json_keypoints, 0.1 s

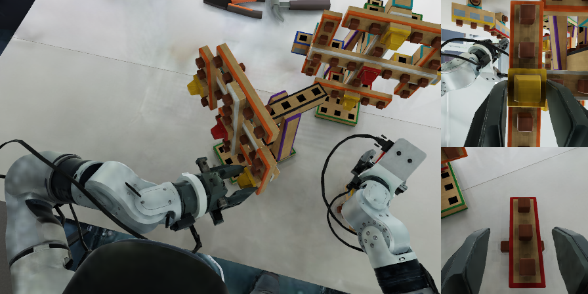R 373 -296 89, 74 -40 -54, -48 -88 0, 55. L 242 -38 191, 55 -68 -49, 78 63 0, 31. Camera 90 -33 687, 37 9 -92, 24 -97 0
{"right": {"points": [284.1, -248.2, 154.1, 390.6, -263.4, 89.2, 355.1, -329.2, 89.4]}, "left": {"points": [176.4, 43.9, 249.3, 261.8, -21.9, 190.7, 222.3, -53.7, 190.8]}}

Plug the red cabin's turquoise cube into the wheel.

{"right": {"points": [297.5, -256.3, 158.0, 397.8, -267.5, 82.8, 361.8, -334.2, 83.0]}, "left": {"points": [176.3, 43.7, 249.3, 249.7, -31.6, 190.7, 234.1, -44.2, 190.8]}}
